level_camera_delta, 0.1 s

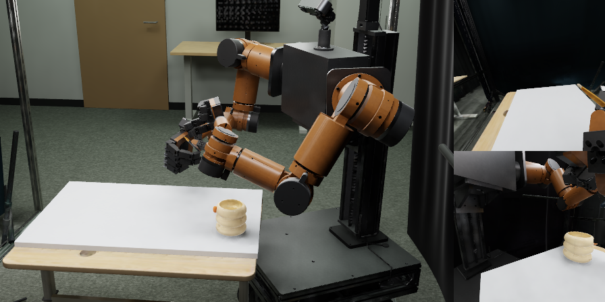R -106 676 1818, 77 3 -63, 48 -69 55, 6, tips -98 -83 140, -80 -91 136, -51 -99 131, -37 -90 42, -19 -109 35. L -123 600 1789, -87 50 2, -26 -50 83, 37, tips -94 77 146, -95 114 149, -71 131 147, -37 91 42, -18 109 35. Camera 879, 0 34 94, 100 0 0

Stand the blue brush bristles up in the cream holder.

R500500500500500500499t500500500i500500500m500501500r500500500l500500499 L487508501500500500499t500499501i500500500m500500500r500500500l500500499
